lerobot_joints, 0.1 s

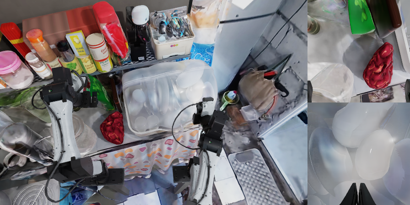R joints -22 33 29 -14 -28 -9, 270 -252 230, 95 13 -29, 13 -99 -1, 5. L joints 13 78 97 -85 7 12, 272 270 296, 43 -2 -90, -2 -100 2, 98. Camera -164 -29 980, 52 -1 -85, -3 -100 -1
{"right_j1.pos": -21.8, "right_j2.pos": 33.5, "right_j3.pos": 28.8, "right_j4.pos": -14.3, "right_j5.pos": -28.4, "right_j6.pos": -8.8, "right_grip.pos": 5, "left_j1.pos": 12.9, "left_j2.pos": 77.6, "left_j3.pos": 97.2, "left_j4.pos": -84.9, "left_j5.pos": 6.7, "left_j6.pos": 11.6, "left_grip.pos": 100}

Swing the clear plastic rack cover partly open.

{"right_j1.pos": -19.3, "right_j2.pos": 36.6, "right_j3.pos": 28.6, "right_j4.pos": -10.8, "right_j5.pos": -25.7, "right_j6.pos": -7.9, "right_grip.pos": 4, "left_j1.pos": 12.9, "left_j2.pos": 77.6, "left_j3.pos": 97.2, "left_j4.pos": -84.9, "left_j5.pos": 6.7, "left_j6.pos": 11.6, "left_grip.pos": 100}
